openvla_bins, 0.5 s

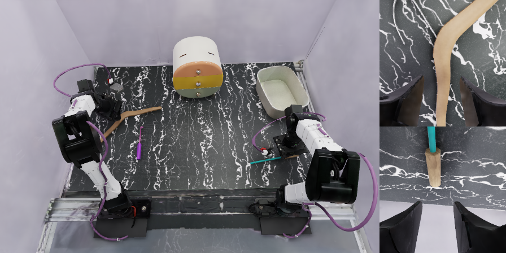R 439 93 958, 19 48 86, -17 -84 51, 42. L -346 -54 1072, 32 0 95, 86 43 -29, 48. Camera 951, -3 -50 -86

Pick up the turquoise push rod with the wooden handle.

119 144 142 128 129 127 115 128 128 128 128 128 128 137
